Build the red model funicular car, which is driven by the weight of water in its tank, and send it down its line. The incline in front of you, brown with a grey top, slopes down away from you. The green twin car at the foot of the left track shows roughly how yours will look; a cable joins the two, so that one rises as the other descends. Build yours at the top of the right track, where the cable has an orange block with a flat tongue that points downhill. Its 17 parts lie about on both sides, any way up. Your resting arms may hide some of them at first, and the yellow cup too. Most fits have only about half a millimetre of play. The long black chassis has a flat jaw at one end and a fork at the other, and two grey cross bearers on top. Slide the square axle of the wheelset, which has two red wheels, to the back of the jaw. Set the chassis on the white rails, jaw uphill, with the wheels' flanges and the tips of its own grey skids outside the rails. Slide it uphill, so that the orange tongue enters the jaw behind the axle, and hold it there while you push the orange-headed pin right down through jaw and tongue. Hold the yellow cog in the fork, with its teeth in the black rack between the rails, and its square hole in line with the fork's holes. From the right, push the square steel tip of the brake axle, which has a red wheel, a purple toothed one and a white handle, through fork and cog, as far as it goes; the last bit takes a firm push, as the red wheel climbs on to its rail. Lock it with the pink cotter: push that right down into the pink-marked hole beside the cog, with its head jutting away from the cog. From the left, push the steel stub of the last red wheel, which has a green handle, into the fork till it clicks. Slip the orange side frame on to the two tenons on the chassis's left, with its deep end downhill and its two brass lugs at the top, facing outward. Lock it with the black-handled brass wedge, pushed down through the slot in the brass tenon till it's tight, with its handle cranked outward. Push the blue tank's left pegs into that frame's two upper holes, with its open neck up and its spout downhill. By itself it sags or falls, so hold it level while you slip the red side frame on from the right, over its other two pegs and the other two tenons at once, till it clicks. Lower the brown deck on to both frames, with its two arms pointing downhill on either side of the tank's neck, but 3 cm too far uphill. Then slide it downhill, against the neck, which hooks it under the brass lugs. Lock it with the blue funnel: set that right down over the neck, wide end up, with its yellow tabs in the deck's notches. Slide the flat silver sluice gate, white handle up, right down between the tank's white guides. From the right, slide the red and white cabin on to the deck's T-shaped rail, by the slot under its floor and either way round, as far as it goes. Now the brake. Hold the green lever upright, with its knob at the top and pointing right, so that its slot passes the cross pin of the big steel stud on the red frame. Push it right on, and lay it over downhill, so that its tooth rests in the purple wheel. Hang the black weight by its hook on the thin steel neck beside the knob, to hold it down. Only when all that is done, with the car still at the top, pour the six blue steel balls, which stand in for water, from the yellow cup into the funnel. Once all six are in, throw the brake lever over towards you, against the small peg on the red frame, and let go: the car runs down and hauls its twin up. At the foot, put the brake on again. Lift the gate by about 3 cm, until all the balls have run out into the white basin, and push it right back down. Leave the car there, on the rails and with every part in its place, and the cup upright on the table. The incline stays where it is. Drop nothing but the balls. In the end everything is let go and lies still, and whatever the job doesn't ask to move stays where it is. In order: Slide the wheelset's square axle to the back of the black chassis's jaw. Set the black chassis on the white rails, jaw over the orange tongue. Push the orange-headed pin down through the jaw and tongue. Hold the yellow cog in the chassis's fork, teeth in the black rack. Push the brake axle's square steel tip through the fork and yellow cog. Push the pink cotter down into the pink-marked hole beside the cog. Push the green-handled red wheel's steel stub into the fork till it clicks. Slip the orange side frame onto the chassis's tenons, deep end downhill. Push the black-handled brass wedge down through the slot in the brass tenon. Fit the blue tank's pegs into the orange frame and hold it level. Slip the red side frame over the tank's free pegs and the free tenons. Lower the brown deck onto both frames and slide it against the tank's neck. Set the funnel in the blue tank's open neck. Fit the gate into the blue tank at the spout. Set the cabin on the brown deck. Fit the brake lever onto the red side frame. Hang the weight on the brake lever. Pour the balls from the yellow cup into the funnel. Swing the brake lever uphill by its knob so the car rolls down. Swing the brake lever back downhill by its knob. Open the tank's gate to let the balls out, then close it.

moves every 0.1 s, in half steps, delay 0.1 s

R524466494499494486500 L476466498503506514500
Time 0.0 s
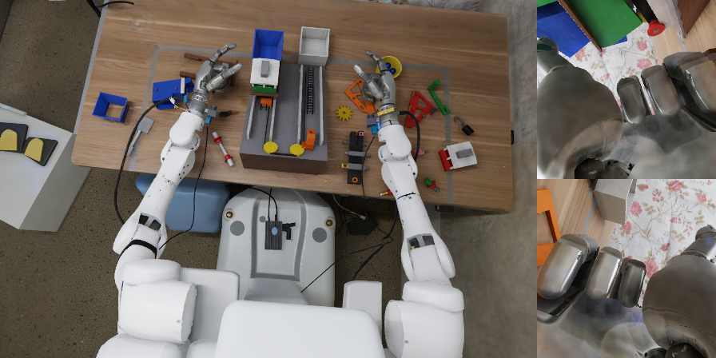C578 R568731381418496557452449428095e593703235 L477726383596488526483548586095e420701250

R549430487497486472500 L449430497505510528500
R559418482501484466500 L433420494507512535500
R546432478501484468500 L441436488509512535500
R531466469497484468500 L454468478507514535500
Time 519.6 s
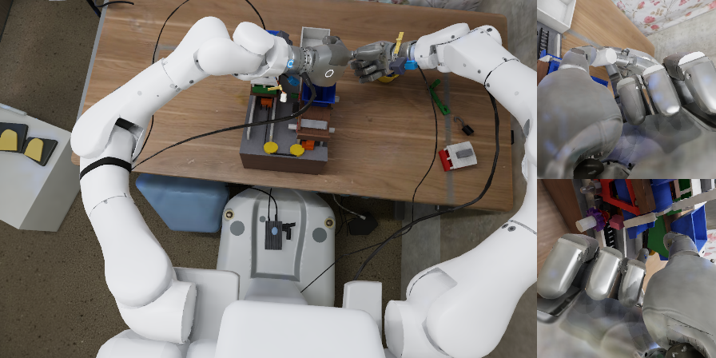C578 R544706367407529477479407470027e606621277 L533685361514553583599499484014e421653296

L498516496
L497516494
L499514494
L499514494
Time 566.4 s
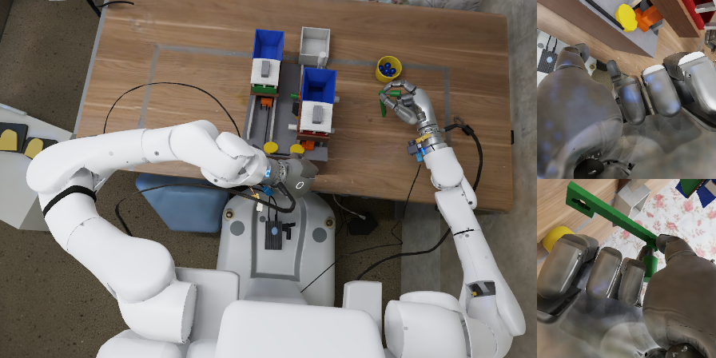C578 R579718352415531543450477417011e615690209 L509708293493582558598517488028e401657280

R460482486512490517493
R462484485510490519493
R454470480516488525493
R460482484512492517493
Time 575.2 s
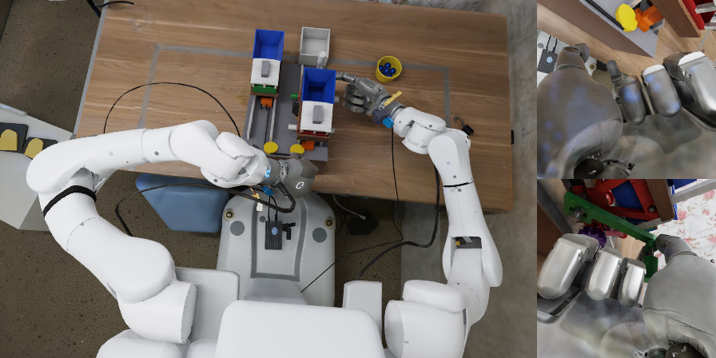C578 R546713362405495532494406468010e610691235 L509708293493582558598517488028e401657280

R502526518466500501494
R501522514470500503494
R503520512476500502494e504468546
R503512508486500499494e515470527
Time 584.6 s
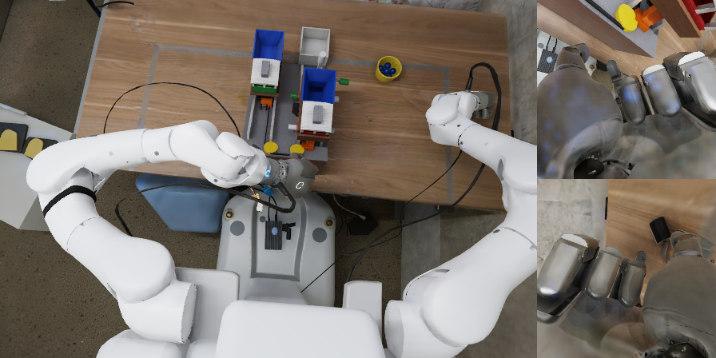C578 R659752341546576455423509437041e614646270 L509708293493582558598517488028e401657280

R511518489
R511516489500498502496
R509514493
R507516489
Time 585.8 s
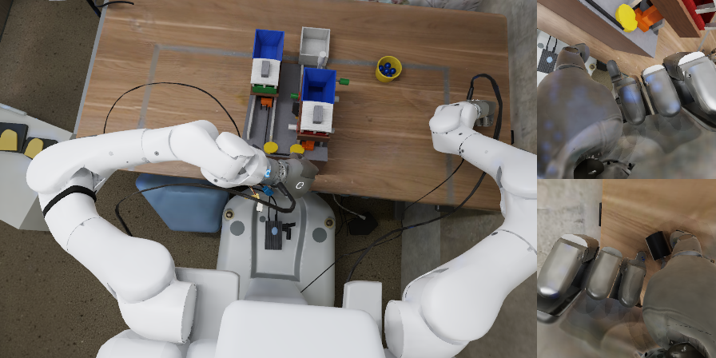C578 R663759337547576456424509436041e615649268 L509708293493582558598517488028e401657280

R502504498
R502504496
R500504496
R500504496
R502504496
R502504496
R500504496
R500504496
R502504496
R502504496
R500504496
R500504496498500500462
R502504496498500500462
R500504498500500500485
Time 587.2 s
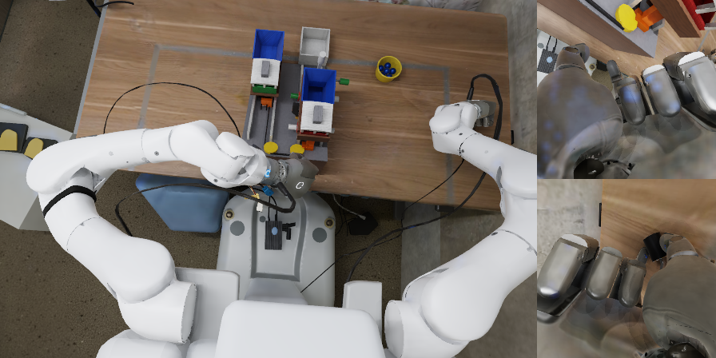C578 R663759337547576455424509436019e615649268 L509708293493582558598517488028e401657280

R500504498500500500485
R500504496500500500485
R498488496
R498474498
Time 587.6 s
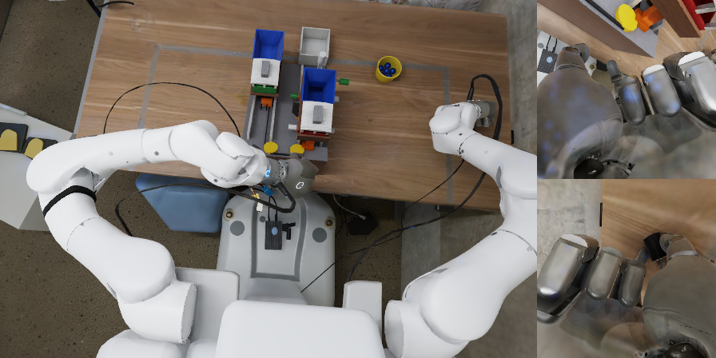C578 R663759337547576456424509435019e615649267 L509708293493582558598517488028e401657280

R500460502
R500456504
R500472502
R500488502
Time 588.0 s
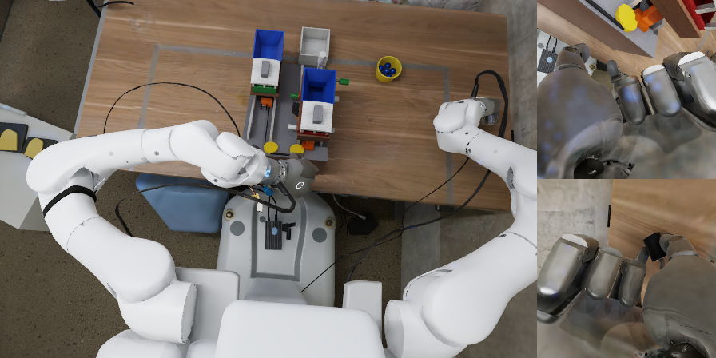C578 R663753337547576455424509435019e617645266 L509708293493582558598517488028e401657280

hold
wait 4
R473498511507494511490
R446494521514490521490
R446494521514490519490
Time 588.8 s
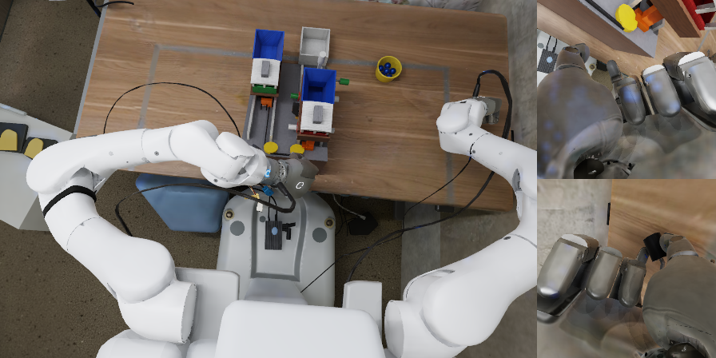C578 R661752337544579458425507434019e619643264 L509708293493582558598517488028e401657280

R440492528516490519490
R432494526518488524490
R446494521514490519490
R444492523514490519490
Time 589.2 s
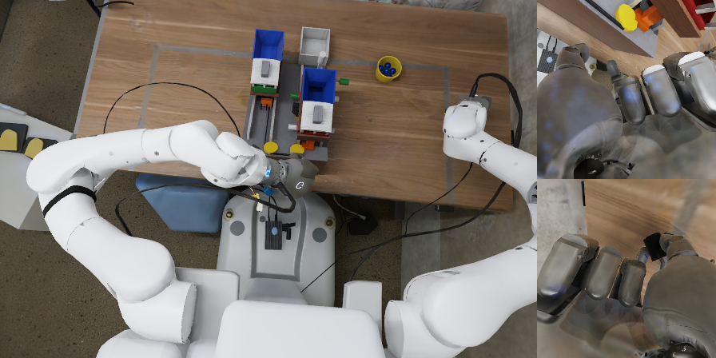C578 R650751341535589470429505430019e624641257 L509708293493582558598517488028e401657280

R434490528518488522490
R446492523514490519490
R453496516512492517490 L502470502
R452496519514492517490 L502440504500498500500
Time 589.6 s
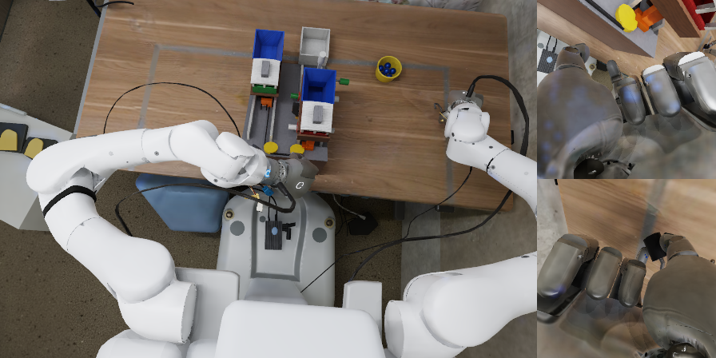C578 R639750345525595481433503425019e627640251 L509707292493582557598517488028e401656280

R448494519514490519490 L505420514
R459496514509492513490 L505442516
R463496516509494513490 L513446527502494496500
R454496518512492517490 L517442535500490496500
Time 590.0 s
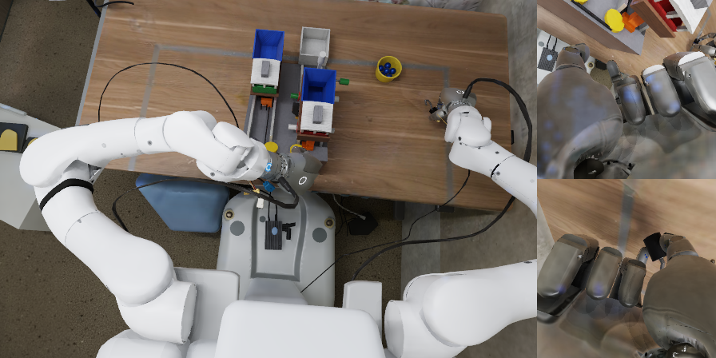C578 R631749348516598490437502422019e628641247 L509696293493582556598516489028e402650284

R446494521514490519490 L520430544500488496500
R463496514509494511490 L515450531502494496500
R465496513509494511490 L520460542502492496500
R455494516514492517490 L527464550497486494500
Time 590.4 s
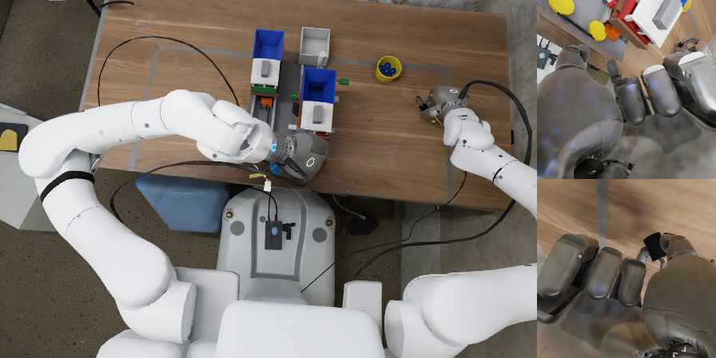C578 R623748351507600498441502419019e629641245 L512686299491583555599514495028e405646287

R450494519514490519490 L534458561495482494500
R465498511509494513490 L524470542498490496500
R467496513509494513490 L524476544497490494500
R459494518511492515490e498498504 L529476552495486494500
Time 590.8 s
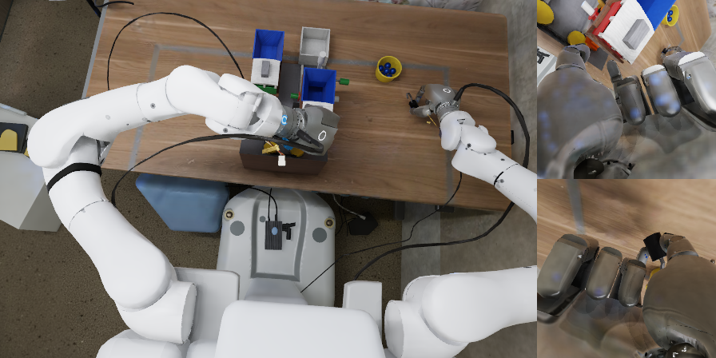C578 R615748354496600506445502416019e630642243 L517680309489585552599511504028e410644291

R452494521514490517490e497500506 L534474565495480492500
R467496513509494511490 L526480546498486496500
R467498513509494511490 L526484546498488496500
R457498516511492515490 L531484553495486494500
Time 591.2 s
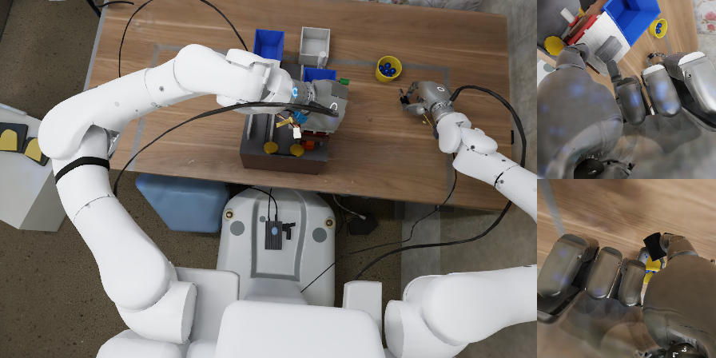C578 R607746357486598513449504414019e629643244 L522676319487587548599507514028e414643295

R448498519514490519490 L536482565495482492500
R465498513509494513490 L526486546497488494500
R467498513509494513490 L528490546497488494500
R458494518514492517490 L531490555495484494500
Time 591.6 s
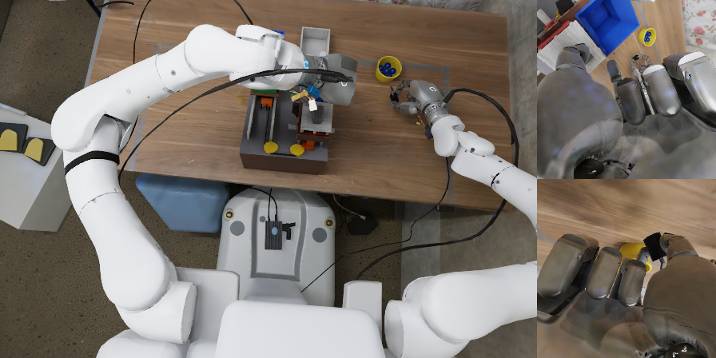C578 R599746360475595519454506412019e629645245 L528673329486588545597504523028e420642298

R450494519514492519490 L536488565493480493500
R467500511509494511490 L526490546497486494500
R467500513509494511490 L528494546497488494500
R458496518511492515490 L533496555495486494500
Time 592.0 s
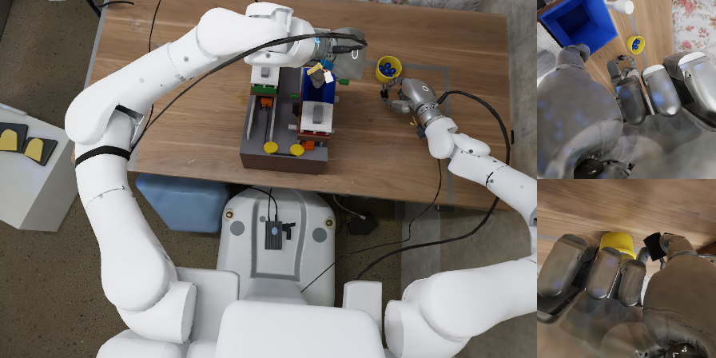C578 R591745363465590525458508410019e627648248 L534672340485590541594500534028e426642300

R448494521514490519490 L536496567493480495500
R467498513509494513490 L526496546496486496500
R469500513509496513490 L528498546497488494500
R459496518511494515490 L534502557497484492500
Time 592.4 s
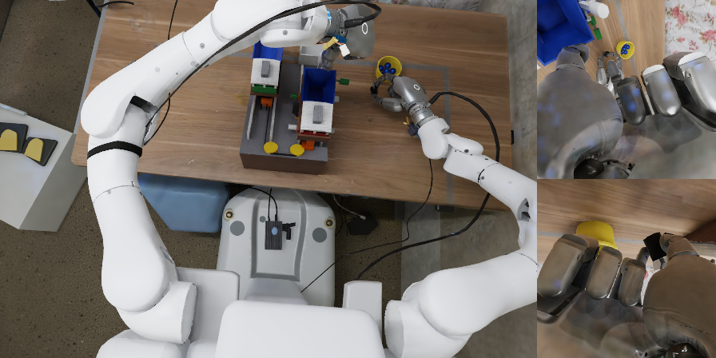C578 R583744366454584529461511408019e625653252 L539671351484592536590498544028e433641302

R448494519514490519490 L536506567495480492500
R467498515509494513490 L526504544496488496500
R471500515509496513490 L528508542496488496500
R461496518511494515490 L533514553495484494500
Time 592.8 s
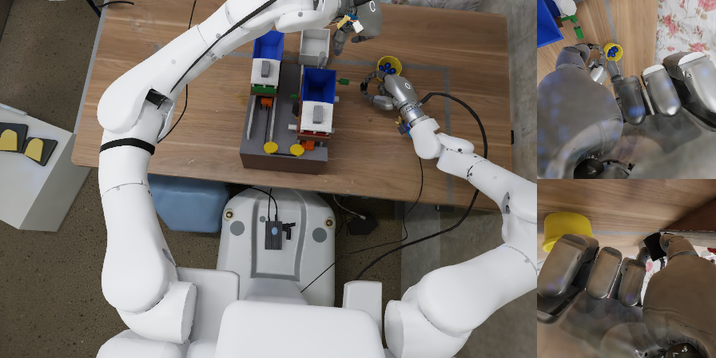C578 R575744369445577533465514407019e620659256 L545672361484593532585496553028e440640304

R450494519514490519490 L536522563495482494500
R469498513509494513490 L524516544496488496500
R473500515509496513490 L521528534498490496500
R464496519512494517490 L522544538498490496500
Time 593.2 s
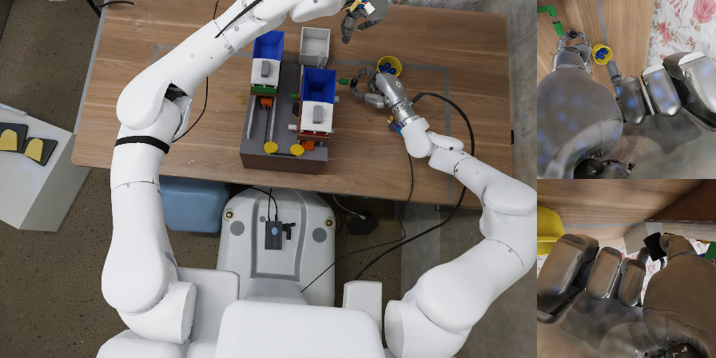C578 R567743371435568535469518407019e614666261 L550676372485595528579495562028e448640304

R452494519514492519490 L522558538496488496500
R473500513509496511490 L514546525496492498500
R489502507505500506490 L509542509
R490498503 L506540501
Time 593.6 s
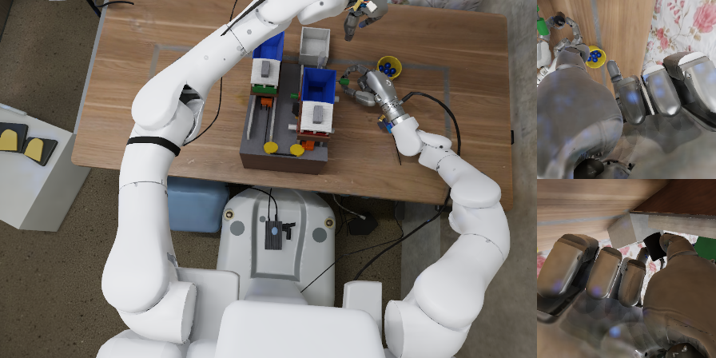C578 R559743374428559536472522407019e605675265 L553684378485596526575494566028e453642304

R482494502 L504544500
R482494500 L502536500
R488494501 L502528500
R492496501 L502522500500498500500
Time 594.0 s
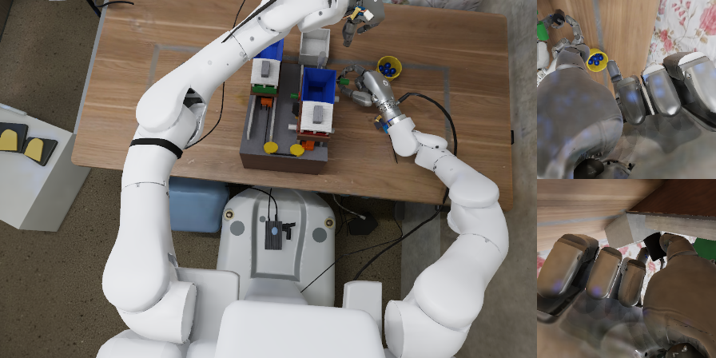C578 R557742374427559536471522407019e604676265 L554691378485596525575494566028e454645304

R492496501 L502520500
R492496501 L502520498
R492496499502500502490 L502518498
R494496499 L502518500
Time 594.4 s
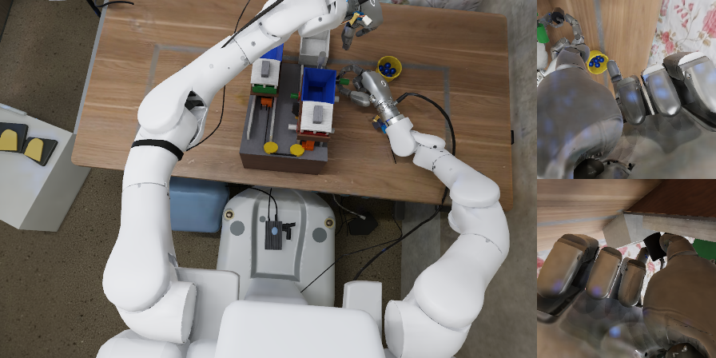C578 R555742374427558536471522407019e605675265 L554694378485596525574494567028e454647303

R494498501 L500514500
R494498501 L500508500
R496498500
hold
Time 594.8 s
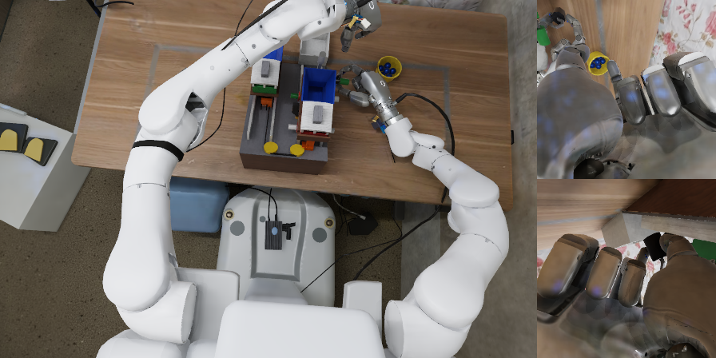C578 R555742374427558537471522407019e604675265 L554696378485596525574494567028e454648303

hold
hold
hold
R498496500
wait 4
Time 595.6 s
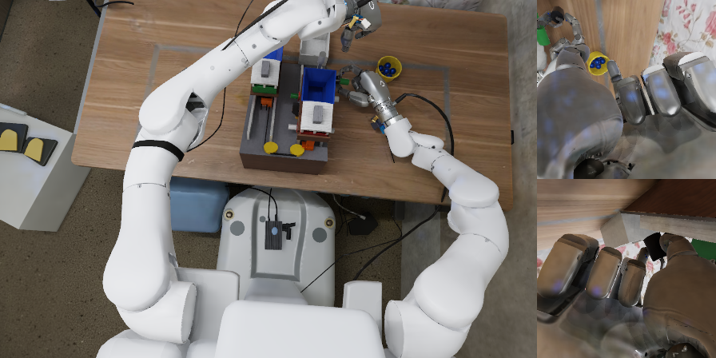C578 R554742373427558536471522407019e605675265 L554696378485596525574494567028e454648303

R498488504500502500490
R494478505502504496490
R488472503504504496490
R484470498506502497490
R485472491508500497490
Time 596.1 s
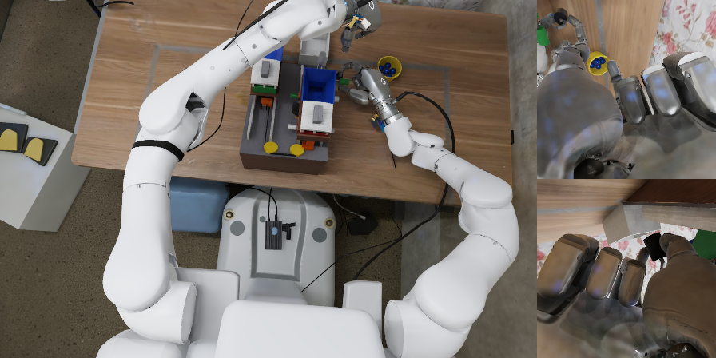C578 R554738374430559540469525408019e609671264 L554696378485596525574494567028e454648303

R491476489510500497490
R493478489508500495490
R495480488508502495490
R497486492e513498485
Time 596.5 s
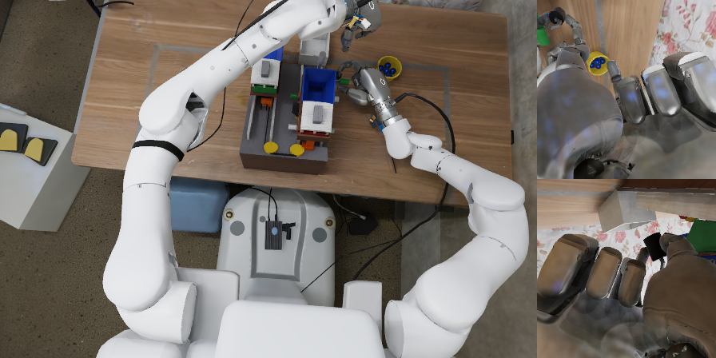C578 R553733373432558544469531410019e612668263 L554696378485596525574494567028e454648303

R495496494e505504489
hold
hold
hold
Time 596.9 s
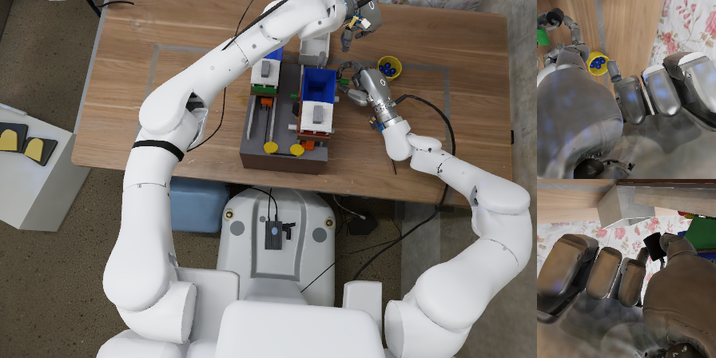C578 R552732372432558545468533411019e613668261 L554696378485596525574494567028e454648303

hold
R498502496504500500490
R497502490508500499490
R497504486512502501490
R497506486512502501490
R497510486514500501490e487538485
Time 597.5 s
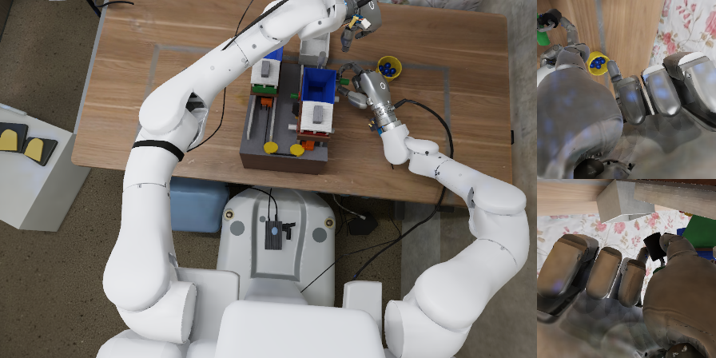C578 R552732370433555550468538414019e612670261 L554696378485596525574494567028e454648303

R497510488516498500490e482546484
R501508494508502503490
R504506498
hold
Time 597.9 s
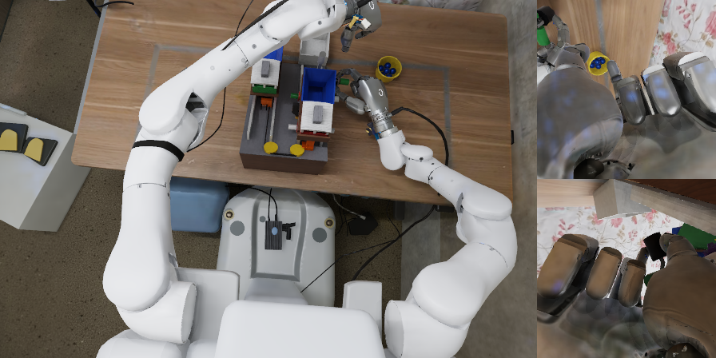C578 R551734368432551553468545416019e610676259 L554696378485596525574494567028e454648303

hold
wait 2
R502506500488496497490
R502512500475492494490
R502510500471490495490
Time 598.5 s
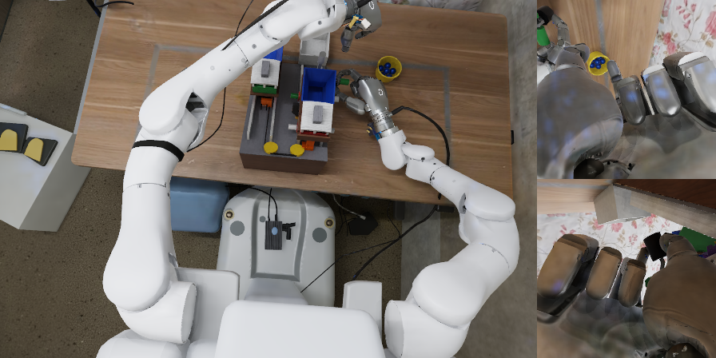C578 R552736368432556547470537412019e612674258 L554696378485596525574494567028e454648303

R498506498472490497490
R497502494476490500490
R497498492480492502490
R495500492482492502490
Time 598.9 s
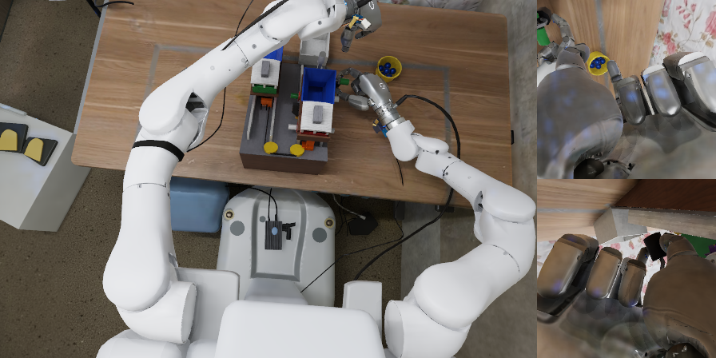C578 R552737367430563533475523406019e615668258 L554696378485596525574494567028e454648303

R495500490482492502490
R497500492480492502490e508492495
R497500492480492502490e508492495
R498496498490496503490
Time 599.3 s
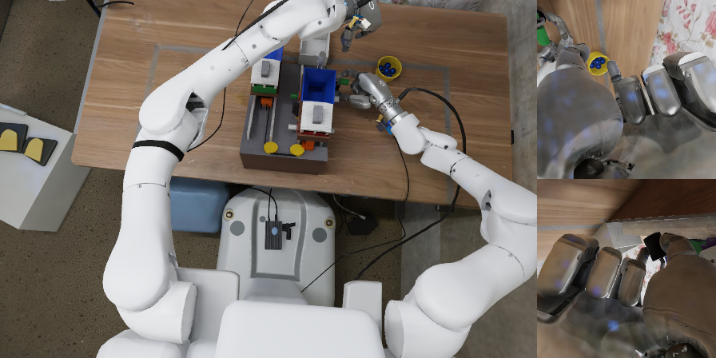C578 R552738365428566520480509402018e617666257 L554696378485596525574494567028e454648303

hold
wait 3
R498502498
R498504498
R498504498
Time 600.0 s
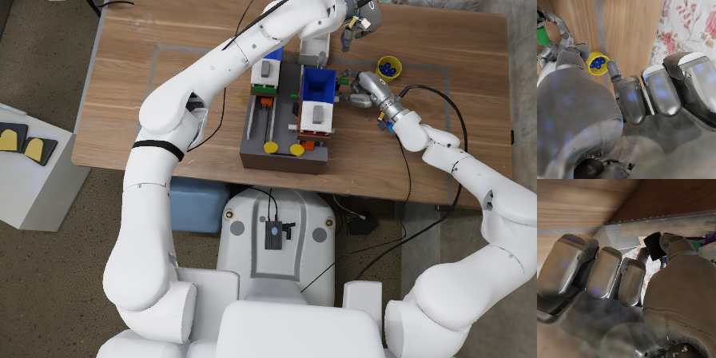C578 R551738365427566518481506402018e617666257 L554696378485596525574494567028e454648303

R498504498
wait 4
R500502500500500500519
R500502500500500500519
R500500500500500500515
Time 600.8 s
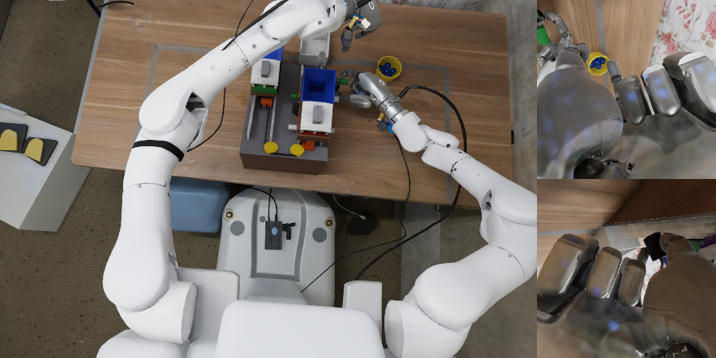C578 R551738365427566518481506402024e617666257 L554696378485596525574494567028e454648303

hold
hold
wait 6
R529502493
R557504489
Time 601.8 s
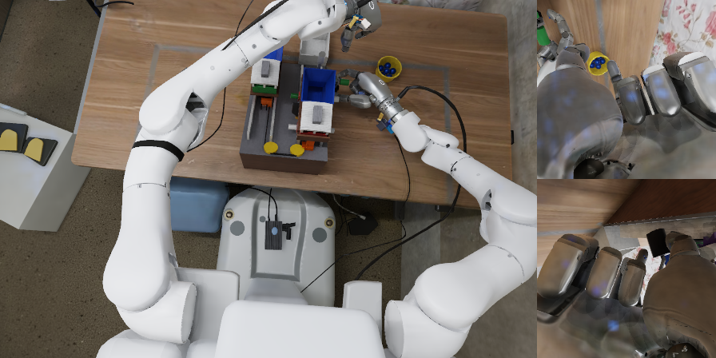C578 R551738365427566518482506402031e617666257 L554696378485596525574494567028e454648303

R573508491499502494500
R568508494499500490500
R547506504500496478508
R533508513503496468508
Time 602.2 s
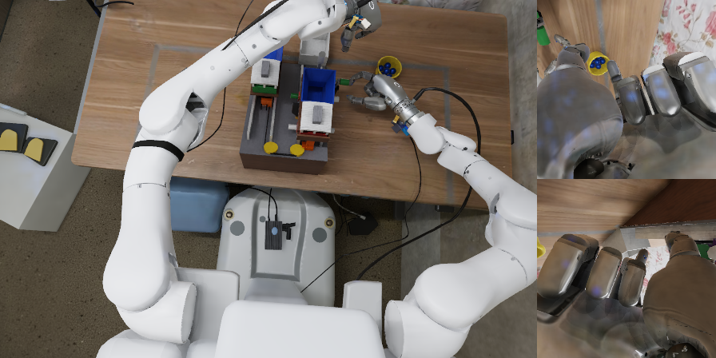C578 R563739363431570517483507402032e619664255 L554696378485596525574494567028e454648303

R522500520505496463510
R516500519503494464507
R516500519503494464509
R518500518503494466507
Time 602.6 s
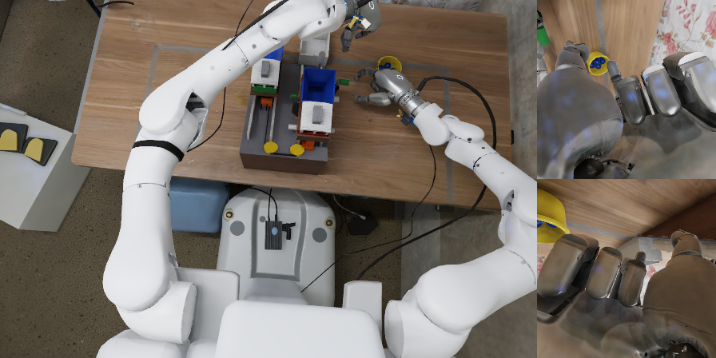C578 R569741366450585517488512401044e621658255 L554696378485596525574494567028e454648303

R515500515503496470510 L498470500
R513500513504496474507 L498440498
R511502509502496476500 L500414500502502498500
R507502505501498486500 L500436502
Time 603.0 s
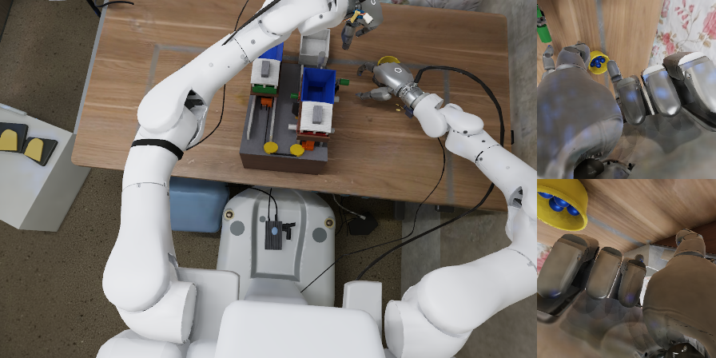C578 R572742369469593517494516402053e622654256 L554690378485596524574495567028e453646304

R507502507501498486506 L488444497506502495500
R513506507500498480506 L475440488507504493500
R513504511502496476500e500498502 L469428487509506493500
R503500506501496486500e500502500 L479454492506504495500
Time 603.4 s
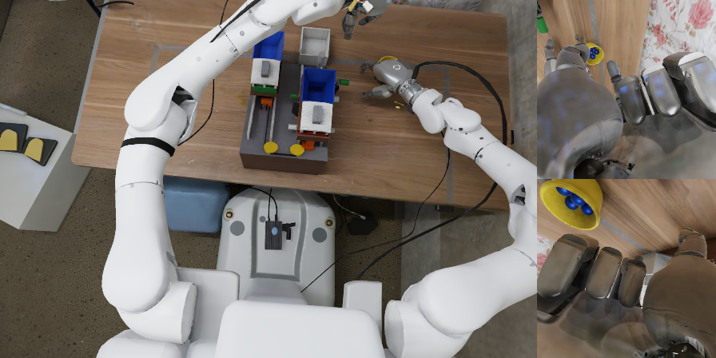C578 R575743371481597518498518402058e622652257 L551679376488595528575490565028e448643304

R503502508501498488507 L471460487508506495500
R509506509502498480507 L458456476511510491500
R509504511502496476500 L445448473515512489500
R501502506501496486500 L462470483509508493500
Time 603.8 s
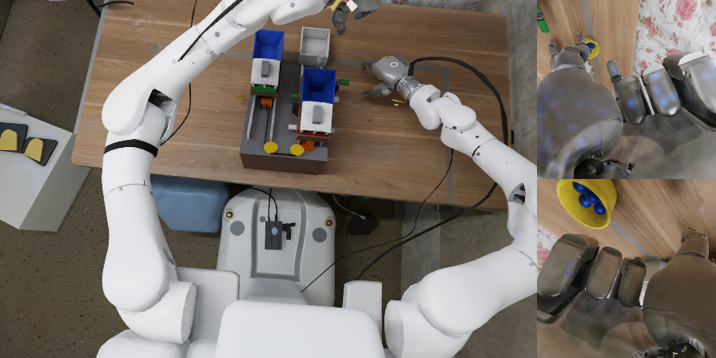C578 R577743373494598519502519402064e622652257 L545669373495593535578482560028e438643303

R505502506501498486507 L460476480507510493505
R511506507500498480507 L451472472511514493505
R509506509502496476500 L435464472513514491500
R503502506501496486500 L456476482507508493500
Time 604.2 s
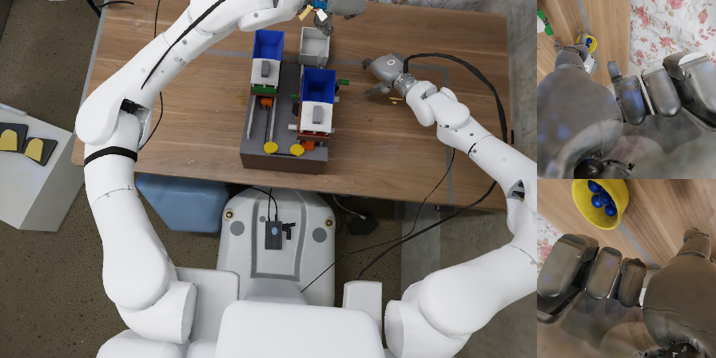C578 R579744375506598519506519402069e621651259 L537663368503591542582473551031e426645300

R504504504501498486507 L456480480507508493500
R511508507500498480507 L449478469509514493500
R509508509502496476500 L433474468509516493500
R503504506501496486500 L452482482506510495500
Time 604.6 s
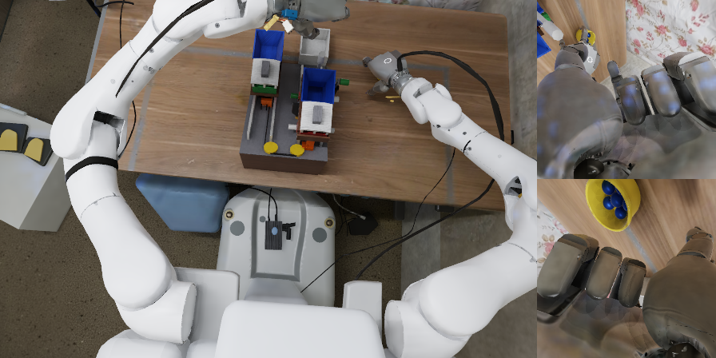C578 R582744376519596521511519402075e620650261 L528659363512588547584466542031e416646295

R505504506501498486506 L452484482504510496500
R511506507500498480506 L447484469505516493500
R511508509502496476500 L431480468507516493500
R505506506500496484500 L452488482504508496500
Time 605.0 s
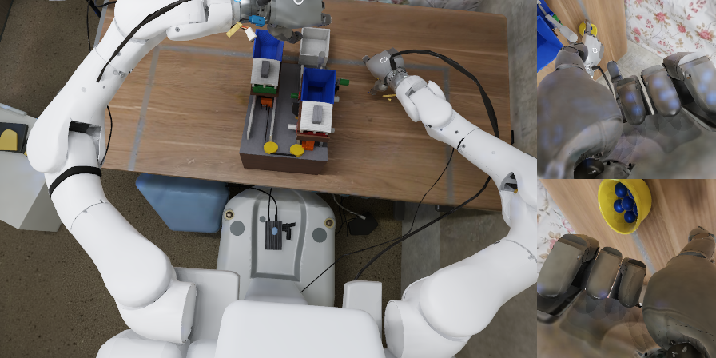C578 R584745378531593522515518403081e619650263 L518655358520585548586461532031e407645289

R504506504499498484506 L452490480502508496505
R511506507500498480506 L445488469499516494505
R513506511502496476500 L429486469499516494500
R511506505500498484500 L451490487500508496500
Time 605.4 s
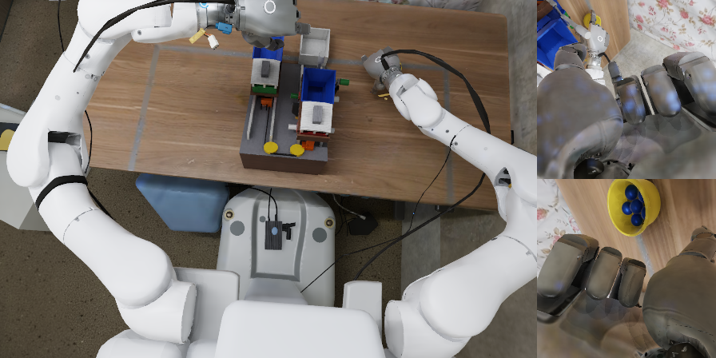C578 R585746379542588524519517403086e617650266 L508653352528584547587457523035e401644284

R511506505501498486507 L452494482500508496500
R513506509502498480507 L443496471497514494500
R513508511502496476500 L427496471495514494500
R509506505500498484500 L451498487496508496500
